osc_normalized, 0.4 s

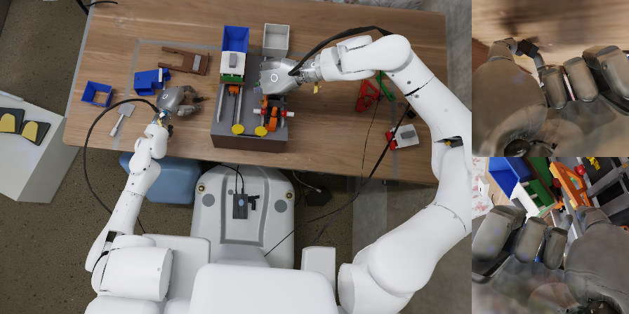R 483 -23 241, 43 4 -90, -7 -99 -8, 10, tips -56 -150 233, -54 -168 233, -29 -143 139, -8 -144 134, 11 -149 126. L 518 227 18, 25 -44 -86, 90 43 5, 30, tips -65 147 220, -63 186 222, -33 153 124, -12 156 120, 8 161 112. Camera 107 43 1037, 20 2 -98, 8 -100 0

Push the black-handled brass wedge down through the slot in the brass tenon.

[0.000, 0.000, 0.000, 0.000, 0.000, 0.000, 0.73, 0.000, 0.000, 0.000, 0.000, 0.000, 0.000, 0.000, 0.000, 0.000, 0.000, 0.000, 0.000, 0.000, 0.000, 0.000, 0.017, -0.010, -0.025, 0.000, 0.000, 0.000, 0.31, 0.000, 0.000, 0.000, 0.000, 0.000, 0.000, 0.000, 0.000, 0.000, 0.000, 0.000, 0.000, 0.000, 0.000, 0.000]
